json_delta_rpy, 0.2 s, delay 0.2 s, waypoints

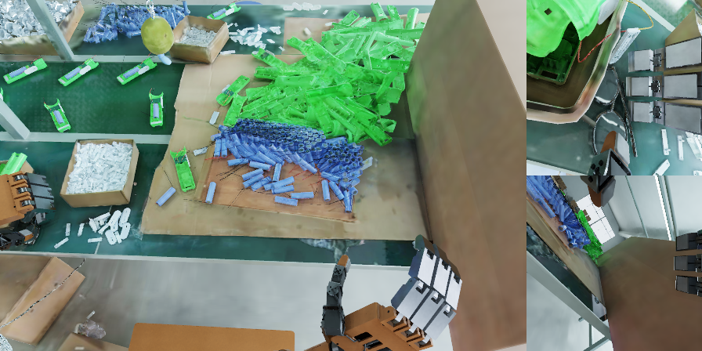R 327 -425 158, 94 3 -34, -3 100 0, 114, tips -129 -30 147, -226 -162 111, -203 -195 108, -176 -221 96. L 451 477 21, 5 25 -97, 97 -23 -1, 31, tips -133 63 126, -127 100 124, -103 126 124, -78 149 112. Camera 65 -226 884, 56 5 -83, 5 -100 -3

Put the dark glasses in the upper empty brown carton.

{"right": {"position": {"x": -1.2, "y": -1.9, "z": -0.7}, "thumb": {"thumb_x": 0.0, "thumb_y": 0.1, "thumb_z": 0.1}, "middle": {"middle_x": 0.5, "middle_y": 0.3, "middle_z": 0.4}}, "left": {"position": {"x": -1.8, "y": -7.2, "z": -1.8}, "rotation": {"roll": 0.0, "pitch": 0.0, "yaw": -2.0}, "grip": 0.18, "thumb": {"thumb_x": 0.2, "thumb_y": 1.5, "thumb_z": -1.4}, "index": {"index_x": 4.8, "index_y": -5.1, "index_z": -3.7}, "middle": {"middle_x": 9.1, "middle_y": -9.8, "middle_z": -4.2}, "ring": {"ring_x": 8.6, "ring_y": -9.8, "ring_z": -4.0}}}
